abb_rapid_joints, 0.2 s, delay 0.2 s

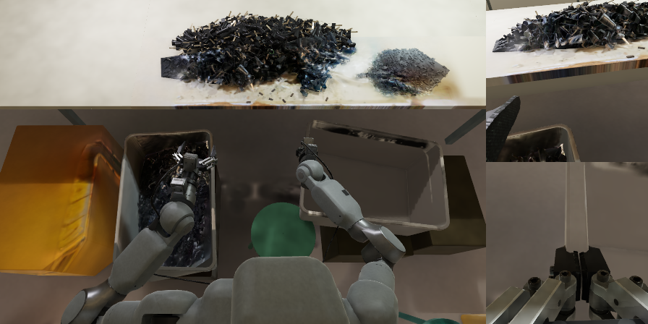R joints -27 62 -21 71 69 -25 43, 693 -223 -218, 70 -15 -70, -13 -99 9, 4. L joints 60 -36 -12 -130 -60 22 -36, 545 216 102, 96 -13 -26, -13 -99 1, 100. Camera 53 52 1046, 40 1 -91, 0 -100 -1
T_ROB_R: MoveAbsJ [-26.7,62.3,-21.1,71.2,68.5,-25.3,43.4], vmax, fine, tool0;
T_ROB_R: g_MoveTo 4.2;
T_ROB_L: MoveAbsJ [60.2,-36.2,-12.0,-130.3,-60.2,22.0,-35.9], vmax, fine, tool0;
T_ROB_L: g_MoveTo 100.4;

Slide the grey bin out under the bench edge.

T_ROB_R: MoveAbsJ [-21.9,67.0,-24.6,65.0,70.0,-24.6,43.0], vmax, fine, tool0;
T_ROB_R: g_MoveTo 36.4;
T_ROB_L: MoveAbsJ [60.0,-35.9,-11.7,-130.3,-60.5,21.7,-36.1], vmax, fine, tool0;
